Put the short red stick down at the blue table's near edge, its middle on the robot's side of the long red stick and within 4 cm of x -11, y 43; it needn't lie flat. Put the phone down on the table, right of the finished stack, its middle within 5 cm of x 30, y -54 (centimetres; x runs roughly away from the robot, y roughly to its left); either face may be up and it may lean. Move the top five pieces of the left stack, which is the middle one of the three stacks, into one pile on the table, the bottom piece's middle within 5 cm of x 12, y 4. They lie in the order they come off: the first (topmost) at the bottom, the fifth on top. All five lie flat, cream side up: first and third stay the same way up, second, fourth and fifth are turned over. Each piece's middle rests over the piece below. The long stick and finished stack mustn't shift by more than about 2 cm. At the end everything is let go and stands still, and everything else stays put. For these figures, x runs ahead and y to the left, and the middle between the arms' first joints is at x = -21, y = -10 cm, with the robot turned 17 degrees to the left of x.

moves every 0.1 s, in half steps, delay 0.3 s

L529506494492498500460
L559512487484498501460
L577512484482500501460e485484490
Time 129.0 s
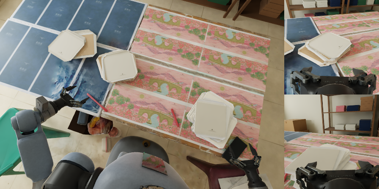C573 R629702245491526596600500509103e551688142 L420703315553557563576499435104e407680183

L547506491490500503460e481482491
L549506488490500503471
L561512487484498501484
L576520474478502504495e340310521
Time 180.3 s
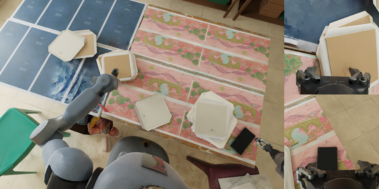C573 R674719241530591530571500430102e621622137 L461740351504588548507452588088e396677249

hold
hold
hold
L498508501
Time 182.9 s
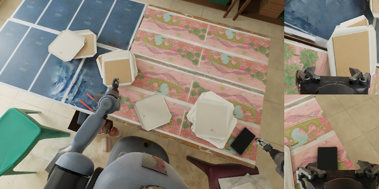C573 R674719241530591530571500430102e621622137 L462738338503577564505436577089e409691216

L495498504537498498500e523492437
L498504499520500498500e517496464
L496512493
L496500501
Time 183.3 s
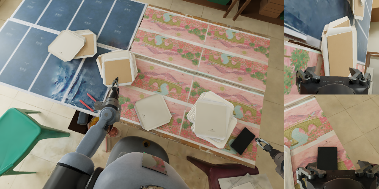C573 R674719241530591530571500430102e621622137 L463734340505555584503416555089e414691198

hold
hold
L498498509515500500460
L496498516530500497460
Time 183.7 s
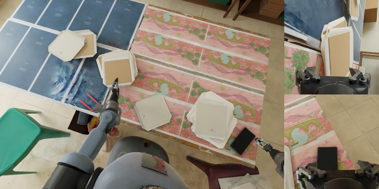C573 R674719241530591530571500430102e621622137 L462734340506547588503412547089e416690194

L495512504535500498460
L494516495533498499460e508500491
L496516495523498500460e495500506
L499510496516500499465
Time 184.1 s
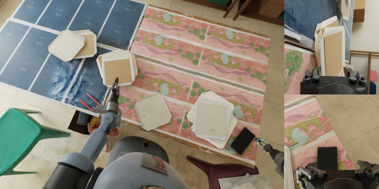C573 R674719241530591530571500430102e621622137 L463731343506532595502405532054e418690192

L498496501510500499481
L500496500
L500476500e471490508
L500458500e464486506
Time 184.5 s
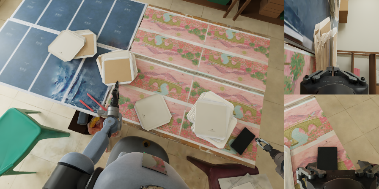C573 R674719241530591530571500430102e621622137 L462732342506515599501401515004e419690191

L504430499
L505416496
L504436499
L501468502
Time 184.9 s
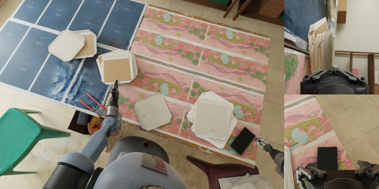C573 R674719241530591530571500430102e621622137 L461728343506515599501401515002e416689192

hold
hold
hold
hold
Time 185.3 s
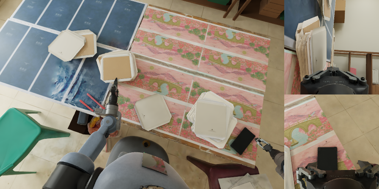C573 R674719241530591530571500430102e621622137 L462718342506515599500401515002e413687191

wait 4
L501480498501504516499
L503462497501508533499
L510448493502512537499
L514450490504514534499e476482496
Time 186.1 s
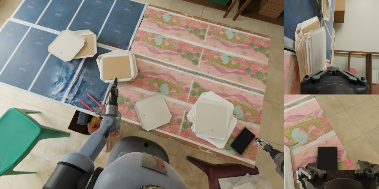C573 R674719241530591530571500430102e621622137 L462718342506515599503401515002e412687192

L516452485504516534499e483482486
L514458483503514532499
L516454483506518534499
L521458479506520534499
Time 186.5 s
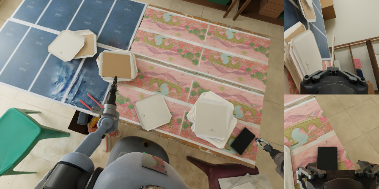C573 R674719241530591530571500430102e621622137 L463708341510516598531406512002e403682194

L522464475505520532499e457462502
L522464475504522530499e461462501
L519468474507522531499
L521466473509522531499
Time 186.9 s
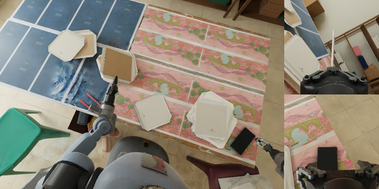C573 R674719241530591530571500430102e621622137 L466700337518516597554416503002e394676195

L525474470509522531499
L525474470509522531499
L525480470508522529499
L525478470510524528498
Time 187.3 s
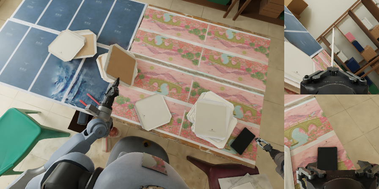C573 R674719241530591530571500430102e621622137 L470693332530516594572431489002e386666197

L524482468512524528499
L525484466514524527499e473454508
L525490466514524527499e479458506
L525492466514524527499
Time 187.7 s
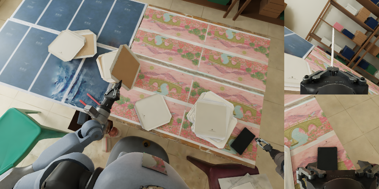C573 R674719241530591530571500430102e621622137 L475689326541517590582450472002e377656200

L525494466514524527499
L525496466516524527499
L525498466518524526499
L525502466517522524499
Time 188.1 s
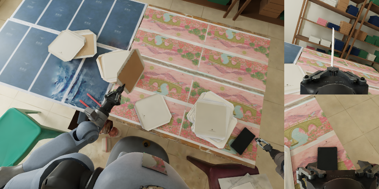C573 R674719241530591530571500430102e621622137 L480686319553516583583471453002e372647203

L525504464517522524499e493480506
L527506463517522524499
L525510466519522524499
L525512466521522523499
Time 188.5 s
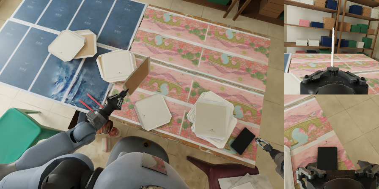C573 R674719241530591530571500430102e621622137 L485685313562517576578491438002e369640206

L522520467523520522499
L522522467523520522499
L522524469523518522499
L522526469525516522499e504514501
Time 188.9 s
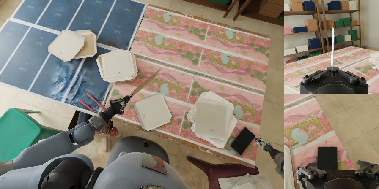C573 R674719241530591530571500430102e621622137 L491686305571517568566515427002e368636209

L520532469525516522499e507524494
L519536474525514522499
L518538474527512521499
L518540476529510521499
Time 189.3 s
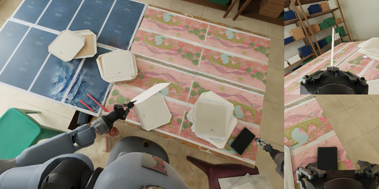C573 R674719241530591530571500430102e621622137 L497691297579518559548542423002e368637211

L517546479529508521499
L515548479529506521499
L513552482529504521499
L512554484529506521499
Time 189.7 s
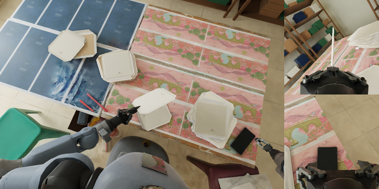C573 R674719241530591530571500430102e621622137 L501697291581518555534562430002e369642210

L509558487529506521499
L505560490529504523499e525540478
L504564493529504523499e526540480
L503564497529504521499
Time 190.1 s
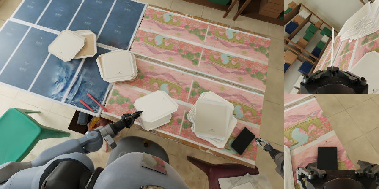C573 R674719241530591530571500430102e621622137 L505708286582518555517583447002e373651207

L499566502529506521499
L497564503527506521499
L495542506517502514499
L499534502513502511499
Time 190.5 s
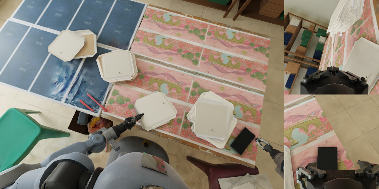C573 R674719241530591530571500430102e621622137 L506720284581519555500595467002e378658204

L501532502517502510499
L499536502515502510499
L496532501511502509499
L497518503506500505499
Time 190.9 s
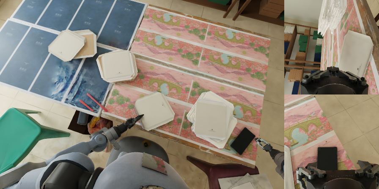C573 R674719241530591530571500430102e621622137 L506727284581519555490597480002e380662204

L499514502
L501512502
L501514502
L502514499
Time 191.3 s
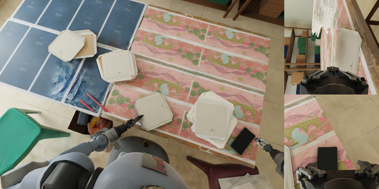C573 R674719241530591530571500430102e621622137 L506733284581520555484598488002e382665205

L502514499
L500512500
L501510502
L502506501
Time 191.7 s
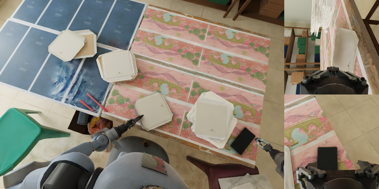C573 R674719241530591530571500430102e621622137 L506735284581520555484598488002e383666205

hold
hold
hold
hold
